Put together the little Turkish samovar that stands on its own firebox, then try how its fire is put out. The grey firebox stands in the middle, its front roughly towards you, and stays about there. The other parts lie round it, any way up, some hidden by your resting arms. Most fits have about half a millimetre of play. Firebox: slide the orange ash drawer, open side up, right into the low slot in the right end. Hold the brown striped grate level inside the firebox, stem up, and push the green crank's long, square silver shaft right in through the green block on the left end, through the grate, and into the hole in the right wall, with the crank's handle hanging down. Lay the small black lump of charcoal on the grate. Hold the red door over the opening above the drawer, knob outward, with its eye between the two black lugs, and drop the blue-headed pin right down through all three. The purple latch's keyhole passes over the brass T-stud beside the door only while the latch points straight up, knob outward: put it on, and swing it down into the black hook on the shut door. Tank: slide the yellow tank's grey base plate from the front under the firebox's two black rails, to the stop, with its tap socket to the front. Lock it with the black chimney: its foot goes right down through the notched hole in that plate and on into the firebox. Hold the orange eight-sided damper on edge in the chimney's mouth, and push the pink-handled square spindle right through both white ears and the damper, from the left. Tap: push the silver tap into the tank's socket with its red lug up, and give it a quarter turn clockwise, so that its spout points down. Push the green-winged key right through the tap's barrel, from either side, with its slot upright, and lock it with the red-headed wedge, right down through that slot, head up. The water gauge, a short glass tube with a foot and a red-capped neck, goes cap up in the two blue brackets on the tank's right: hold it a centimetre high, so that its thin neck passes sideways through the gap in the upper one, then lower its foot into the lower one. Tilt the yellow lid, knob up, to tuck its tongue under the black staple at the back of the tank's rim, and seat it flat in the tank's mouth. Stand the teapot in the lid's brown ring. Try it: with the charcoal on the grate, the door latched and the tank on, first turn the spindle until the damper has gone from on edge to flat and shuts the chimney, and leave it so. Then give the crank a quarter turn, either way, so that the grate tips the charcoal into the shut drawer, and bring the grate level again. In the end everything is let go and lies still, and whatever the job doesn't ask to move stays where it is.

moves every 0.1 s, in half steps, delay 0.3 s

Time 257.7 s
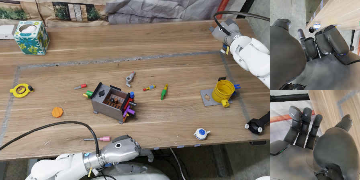C557 R595675425507593536465468588088e609617284 L512702301563577496556459572022e403654236

R504526474482468493500
R509528458480468497500
R513530449478470499500
R522528439476476500500
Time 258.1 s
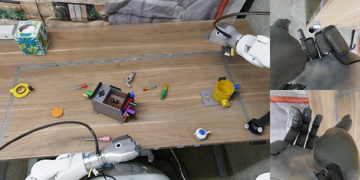C557 R593680422505596528442480579089e609613288 L512702301563577496556459572022e403654236

R522526435476482504500
R519516449482486505500
R521512447482490505500
R518510437477490509500
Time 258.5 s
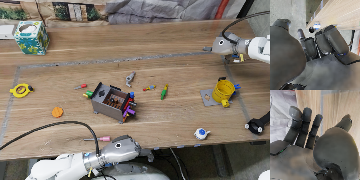C557 R594686410500599513428491569089e609609290 L512702301563577496556459572022e403654236

R518512435477490509500
R520506439479494509500
R512500443481496511500
R511498449483498511500
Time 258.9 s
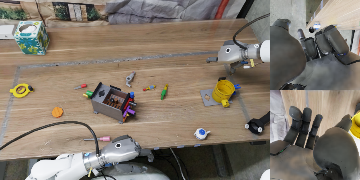C557 R597689398495600498423497564089e609606292 L512702301563577496556459572022e403654236

R513500459488500507500
R508500472492500505500
R505506478494500504500
R507512482494500504500
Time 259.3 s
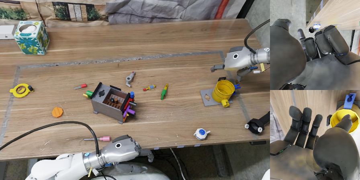C557 R599690388488598487421499562089e609604293 L512702301563577496556459572022e403654236

R505514484494500504500
R503512488494500504500
R501510490
R499510490496500504500
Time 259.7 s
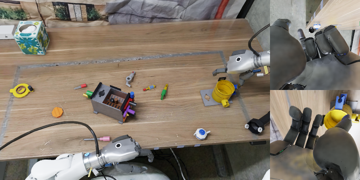C557 R600691385486598483421500562089e608603294 L512702301563577496556459572022e403654236

R501512488
R501510490
R500504494
R502502496e500492502
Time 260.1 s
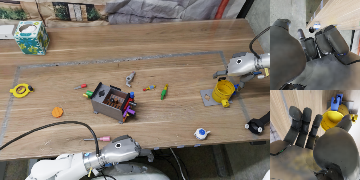C557 R601694383485597480421500562089e607604296 L512702301563577496556459572022e403654236

R502500496
R506500494
R506500496
hold
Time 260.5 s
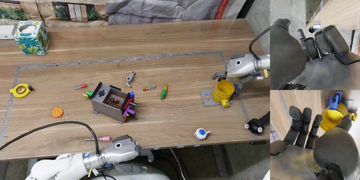C557 R600694382484597480421499562089e607604296 L512702301563577496556459572022e403654236

hold
hold
hold
hold
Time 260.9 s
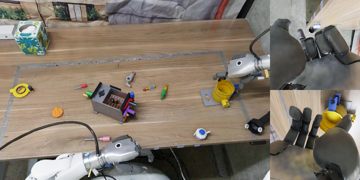C557 R600694382484597480421500561089e607603296 L512702301563577496556459572022e403654236

hold
hold
R502516504
R502528504
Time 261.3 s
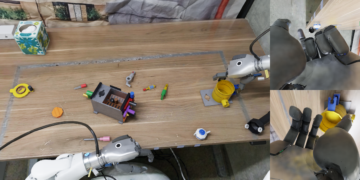C557 R601694382484597480421500562089e607604296 L512702301563577496556459572022e403654236

R498534504498500502500
R496530502e475512522
R498524504
R498518504
R498516504
